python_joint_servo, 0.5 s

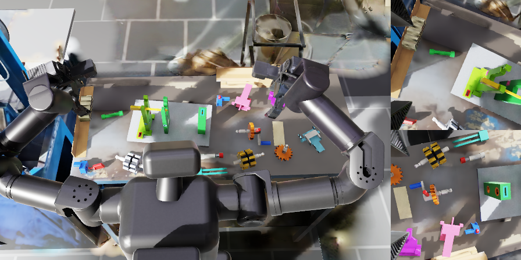R joints -5 -107 -26 -123 -37 52 83, 379 -340 288, 18 19 -97, 96 -24 13, 103. L joints -90 74 -58 -126 -4 70 -103, 425 321 269, 26 -18 -95, -93 -31 -20, 103. Camera -323 -65 1276, 52 -1 -85, -2 -100 0
right.servo_j([-0.094, -1.862, -0.458, -2.148, -0.644, 0.911, 1.454])
right.gripper.move(0.103)
left.servo_j([-1.571, 1.291, -1.007, -2.206, -0.066, 1.216, -1.803])
left.gripper.move(0.103)

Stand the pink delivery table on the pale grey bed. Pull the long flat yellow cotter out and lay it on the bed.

right.servo_j([0.166, -2.134, -0.549, -1.912, -0.646, 0.635, 1.542])
left.servo_j([-2.211, 1.210, -1.663, -2.070, 0.128, 1.023, -1.810])
